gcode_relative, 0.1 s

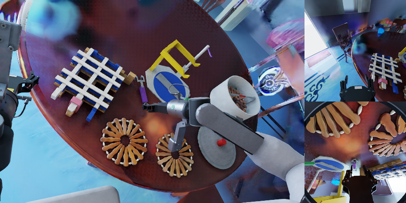R 430 -216 56, 50 5 -87, -10 100 0, 40. L 465 219 177, 81 -11 -58, -15 -99 -2, 70. Camera 136 197 697, 38 -51 -77, -22 -86 46

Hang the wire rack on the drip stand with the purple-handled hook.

T1 G91 G1 X13.9 Y-1.9 Z-2.4 A0.0 B0.0 C0.0 S39.3
